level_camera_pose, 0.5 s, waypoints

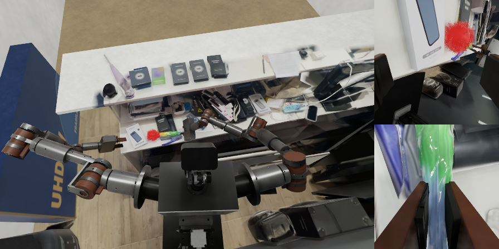R -41 1286 608, -49 86 17, -8 -24 97, 11. L -446 1235 509, 77 54 34, 50 -84 21, 72. Camera 1325, 0 89 46, 100 0 0
R490821402451586517492476597011 L389809377577554534550416521072

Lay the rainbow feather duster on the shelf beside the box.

R490822402451586518493476597040 L389809377577554534549416521072
